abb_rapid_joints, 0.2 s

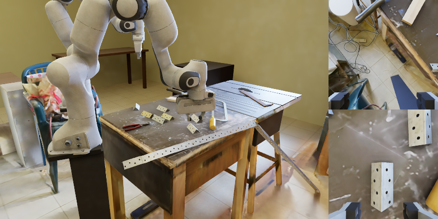R joints -33 28 27 -130 -28 153 -27, 526 -305 70, -1 0 -100, 100 -2 -1, 47. L joints -2 -20 15 -147 7 128 68, 404 369 290, 0 0 -100, -28 -96 0, 77. Camera 42 -1251 521, 30 88 -36, 95 -32 0
T_ROB_R: MoveAbsJ [-32.8,28.3,27.4,-129.9,-27.6,152.5,-27.2], vmax, fine, tool0;
T_ROB_R: g_MoveTo 47.1;
T_ROB_L: MoveAbsJ [-2.5,-20.4,14.9,-147.4,6.5,127.6,68.4], vmax, fine, tool0;
T_ROB_L: g_MoveTo 76.6;

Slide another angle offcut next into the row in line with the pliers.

T_ROB_R: MoveAbsJ [-31.9,29.2,26.5,-129.8,-28.6,153.5,-26.2], vmax, fine, tool0;
T_ROB_R: g_MoveTo 47.5;
T_ROB_L: g_MoveTo 77.9;
